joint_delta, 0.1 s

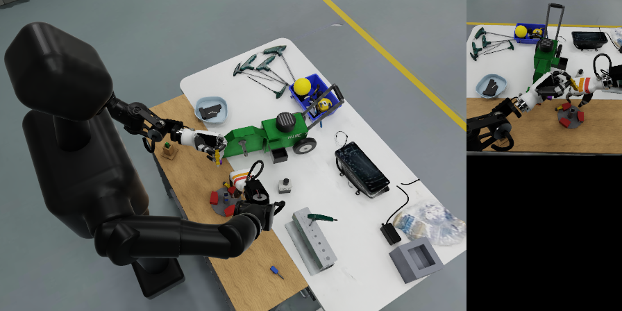R joints 72 -23 -26 64 -93 -15 32, 352 -95 89, -46 20 -86, 38 92 1, 33, tips -41 125 185, -43 179 203, -47 126 145, -65 132 133, -87 137 128. L joints -17 14 -32 -85 43 0 -24, 331 -37 294, -4 -79 61, 97 -17 -16, 9, tips 36 114 196, 39 160 207, 41 119 149, 61 124 139, 84 127 136. Camera 92 -569 1270, 24 44 -86, 87 -49 0

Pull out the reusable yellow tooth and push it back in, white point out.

R500500500500500500500506t500501500i500499500 L510494494497506499507491t500500500i500500500r500500500
